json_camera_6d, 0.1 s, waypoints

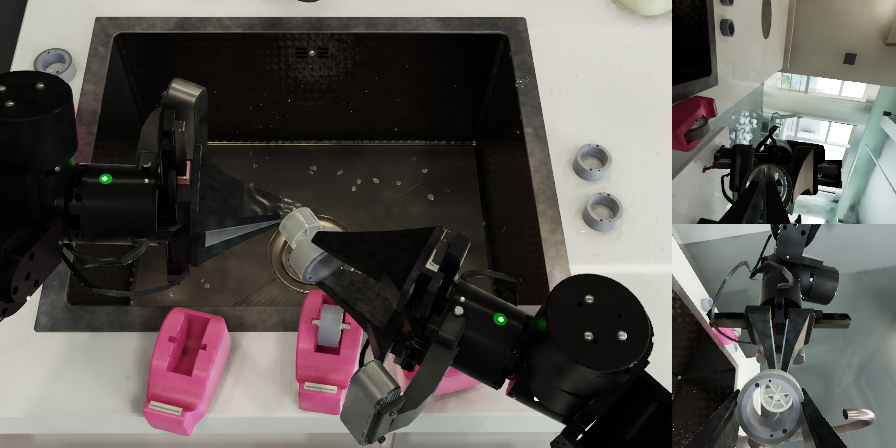R -2 25 578, -88 -43 19, 11 -58 -81, 42. L -41 -9 594, 99 3 13, 13 -59 -80, 3. Camera 686, 1 -51 -86
{"right": {"position": [-0.002, 0.025, 0.578], "rotation": [-0.456, 0.690, -0.562, 0.114, -0.580, -0.806], "gripper": 0.042}, "left": {"position": [-0.041, -0.009, 0.594], "rotation": [-0.052, -0.805, 0.591, 0.125, -0.593, -0.796], "gripper": 0.003}}

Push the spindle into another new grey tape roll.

{"right": {"position": [-0.002, 0.025, 0.578], "rotation": [-0.455, 0.691, -0.561, 0.111, -0.581, -0.806], "gripper": 0.031}, "left": {"position": [-0.037, -0.004, 0.592], "rotation": [-0.061, -0.803, 0.593, 0.124, -0.596, -0.793], "gripper": 0.000}}
